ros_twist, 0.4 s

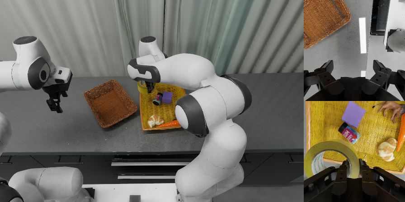R 525 -87 166, 0 1 -100, -97 -24 -1, 20. L 330 304 304, -1 1 -100, -100 -1 1, 85. Camera -218 -88 982, 62 -1 -78, -4 -100 -1

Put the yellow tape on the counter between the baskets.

right_twist: {linear: {x: 0.084, y: 0.081, z: 0.000}, angular: {x: 0.00, y: 0.00, z: 0.00}}
right_gripper: {position: 0.000}
left_twist: {linear: {x: 0.000, y: 0.000, z: 0.000}, angular: {x: 0.00, y: 0.00, z: 0.00}}
left_gripper: {position: 0.085}
